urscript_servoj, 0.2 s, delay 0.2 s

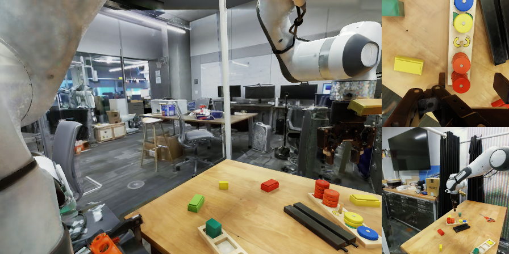R joints -23 37 9 -89 -6 126 -62, 679 -188 157, 1 -1 -100, -76 64 -2, 62. Camera 43 -293 366, 64 74 -20, 76 -65 -3
servoj([-0.3940, 0.6447, 0.1502, -1.5571, -0.1131, 2.1970, -1.0900])
rq_move(69)

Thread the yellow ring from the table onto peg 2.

servoj([-0.3965, 0.6392, 0.1532, -1.5496, -0.1002, 2.1671, -1.0859])
rq_move(68)
